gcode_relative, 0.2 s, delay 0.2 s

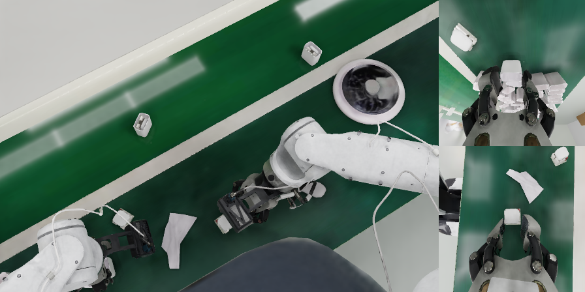R 305 -128 66, -4 71 -71, 100 5 0, 34. L 354 154 58, 0 0 -100, -98 20 0, 43. Camera 176 -19 1035, 27 -16 -95, -51 -86 0

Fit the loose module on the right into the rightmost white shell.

T1 G91 G1 X-0.1 Y-0.4 Z0.0 A0.0 B0.0 C0.0 S19.8
T2 G91 G1 X0.1 Y-0.1 Z0.3 A0.0 B0.0 C0.0 S29.9
